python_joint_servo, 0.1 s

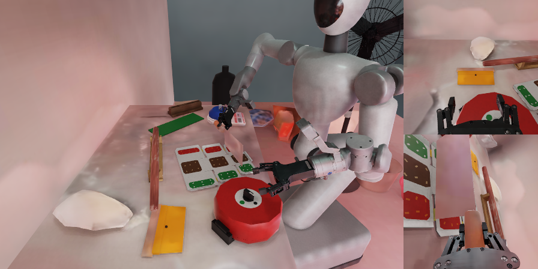R joints 19 86 -69 -113 -10 -19 -22, 369 -196 92, 66 70 -28, 50 -13 86, 28. L joints 4 11 -30 -124 -1 50 -48, 464 320 212, 92 -26 -30, -26 -96 4, 70. Camera 762 745 646, -25 -82 -51, -95 30 -1
right.servo_j([0.329, 1.508, -1.207, -1.974, -0.167, -0.324, -0.379])
right.gripper.move(0.028)
left.servo_j([0.069, 0.194, -0.522, -2.165, -0.012, 0.868, -0.831])
left.gripper.move(0.070)

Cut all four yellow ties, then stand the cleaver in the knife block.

right.servo_j([0.334, 1.495, -1.201, -1.960, -0.169, -0.332, -0.364])
right.gripper.move(0.000)
